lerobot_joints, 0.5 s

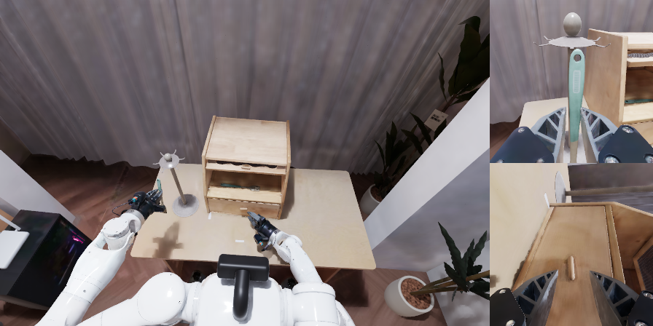R joints -92 -61 64 -95 -69 -23 0, 454 -17 100, 64 75 -18, 12 13 98, 37. L joints -1 31 9 -130 -85 14 -2, 409 374 337, 92 -18 -34, -18 -98 3, 12. Camera -120 -8 1198, 64 3 -77, 6 -100 2
{"right_j1.pos": -91.6, "right_j2.pos": -61.1, "right_j3.pos": 63.6, "right_j4.pos": -95.4, "right_j5.pos": -68.6, "right_j6.pos": -23.1, "right_j7.pos": 0.2, "right_grip.pos": 43, "left_j1.pos": -1.2, "left_j2.pos": 31.0, "left_j3.pos": 9.2, "left_j4.pos": -130.3, "left_j5.pos": -85.5, "left_j6.pos": 14.3, "left_j7.pos": -1.5, "left_grip.pos": 14}

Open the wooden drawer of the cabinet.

{"right_j1.pos": -85.2, "right_j2.pos": -66.0, "right_j3.pos": 61.2, "right_j4.pos": -88.4, "right_j5.pos": -70.0, "right_j6.pos": -23.4, "right_j7.pos": 0.6, "right_grip.pos": 41, "left_j1.pos": -2.2, "left_j2.pos": 26.5, "left_j3.pos": 8.1, "left_j4.pos": -127.8, "left_j5.pos": -88.2, "left_j6.pos": 16.3, "left_j7.pos": 1.0, "left_grip.pos": 0}
